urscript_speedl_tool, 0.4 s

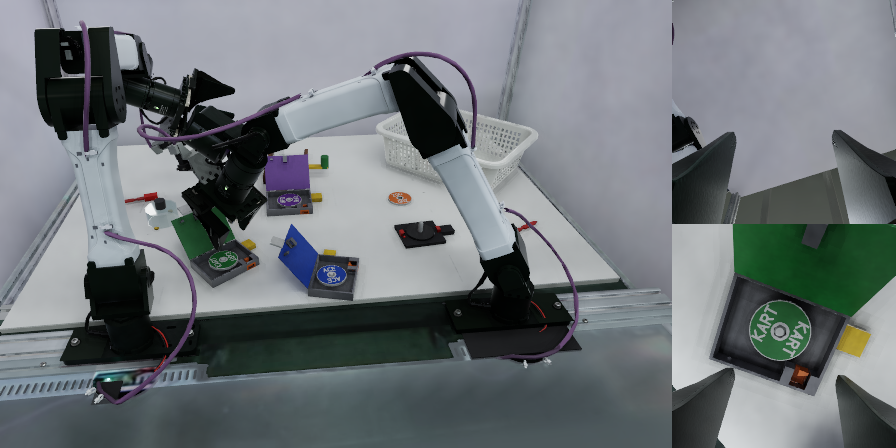R -199 527 748, -47 83 29, 50 -2 87, 73. L -212 352 930, 87 43 26, -10 -36 93, 72. Camera 607, 0 56 83, 100 0 0

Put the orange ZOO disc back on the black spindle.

speedl(in_tool([-0.022, 0.122, -0.125, -0.01, -0.12, -0.13]), a=5) # right
rq_move(33) # right
speedl(in_tool([0.000, 0.000, 0.000, 0.00, 0.00, 0.00]), a=5) # left
rq_move(52) # left
